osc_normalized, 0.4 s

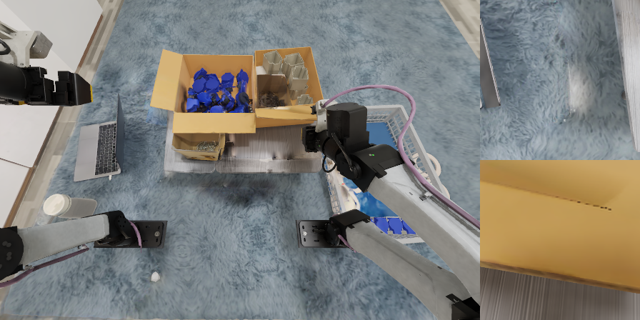R 285 -242 130, 72 8 -69, 12 -99 1, 12. L 278 352 300, 47 -2 -88, -2 -100 2, 94. Camera -7 -36 618, 38 1 -93, 0 -100 -1

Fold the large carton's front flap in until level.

[0.172, 0.006, 0.115, -0.014, 0.036, 0.004, 0.73, 0.000, 0.000, 0.000, 0.000, 0.000, 0.000, -1.00]
